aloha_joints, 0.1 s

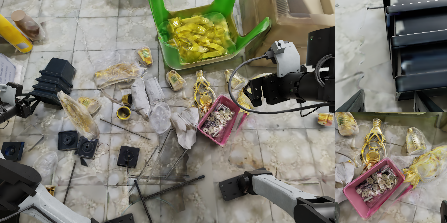R joints -14 78 99 -84 -7 -12, 277 -317 310, 46 1 -89, 1 -100 0, 98. L joints 29 150 131 -43 44 53, 577 451 64, 63 -44 -63, -59 -81 -2, 49. Camera 148 1 765, 28 -9 -96, -30 -95 0
[0.500, 2.611, 2.293, -0.751, 0.767, 0.930, 0.50, -0.236, 1.360, 1.729, -1.473, -0.117, -0.215, 1.00]

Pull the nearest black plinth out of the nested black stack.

[0.487, 2.642, 2.312, -0.779, 0.765, 0.914, 0.48, -0.236, 1.360, 1.729, -1.473, -0.117, -0.215, 1.00]
